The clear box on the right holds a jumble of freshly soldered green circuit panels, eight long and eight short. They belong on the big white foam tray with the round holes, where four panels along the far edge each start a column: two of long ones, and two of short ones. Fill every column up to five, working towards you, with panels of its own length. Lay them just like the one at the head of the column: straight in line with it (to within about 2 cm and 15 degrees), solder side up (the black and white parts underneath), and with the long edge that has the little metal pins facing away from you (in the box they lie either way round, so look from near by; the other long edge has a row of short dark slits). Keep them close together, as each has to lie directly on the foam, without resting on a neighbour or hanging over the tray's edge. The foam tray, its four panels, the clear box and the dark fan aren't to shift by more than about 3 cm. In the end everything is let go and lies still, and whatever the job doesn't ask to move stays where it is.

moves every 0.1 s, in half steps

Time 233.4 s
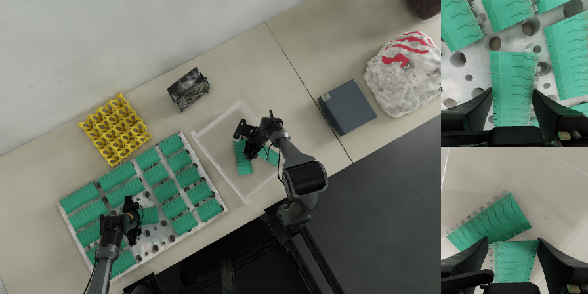C582 R525770286482597486541520589074 L419758221500600500480500598059

L470496534511418501490
L472508530510442503490
L473518528510462503490
L477518526510480503490
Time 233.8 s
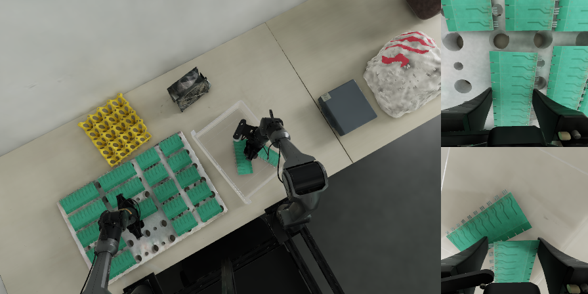C582 R525770286482597486541520589074 L417762224499600502452498588059

L479512521508490502490
L485502515505494503490
L487496511505496503490
L488492509505496503490
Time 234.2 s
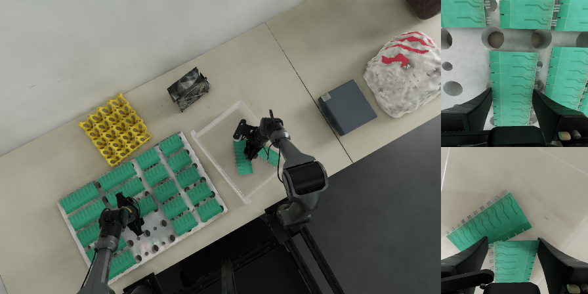C582 R525770286482597486541520589074 L416764225499600503450497587059

L488492509505496503490
L488492509505496503490
L488492509505496503490
L489492508
L492492507
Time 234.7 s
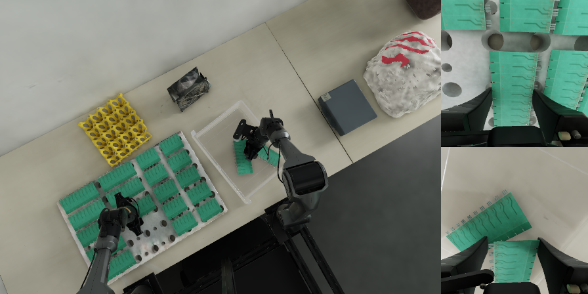C582 R525770286482597486541520589074 L415764225498600503449497586059

L494492506
L497494505
L500494504
L501496503
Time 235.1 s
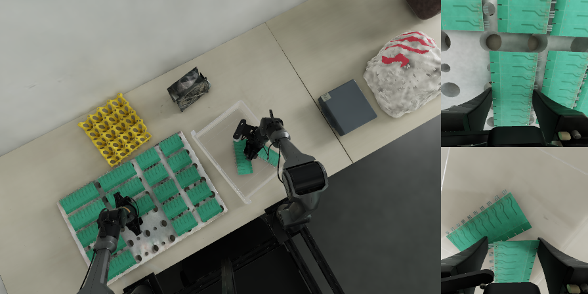C582 R525770286482597486541520589074 L414763225498600504449496586059

hold
hold
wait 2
L495504504497502496490
L491508509497504494490
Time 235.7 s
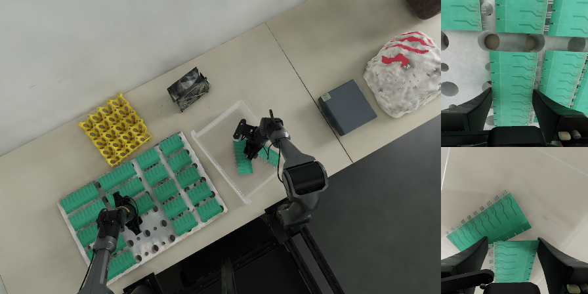C582 R525770287482597486541520589074 L414762227498600505449494586059

L493510505496504495490
L498512499496502495490
L504512493493500496490
L504510493495500497490
